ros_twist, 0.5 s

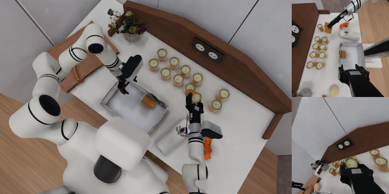R 410 -79 173, 82 48 -32, 25 -80 -55, 51. L 283 182 193, 5 -30 -95, -100 -6 -3, 61. Camera 76 -66 1118, 22 17 -96, 59 -81 -1

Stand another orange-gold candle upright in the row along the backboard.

right_twist: {linear: {x: 0.089, y: -0.026, z: -0.041}, angular: {x: -0.31, y: 0.19, z: -0.07}}
right_gripper: {position: 0.037}
left_twist: {linear: {x: -0.050, y: 0.092, z: -0.039}, angular: {x: 0.10, y: 0.06, z: 0.27}}
left_gripper: {position: 0.062}
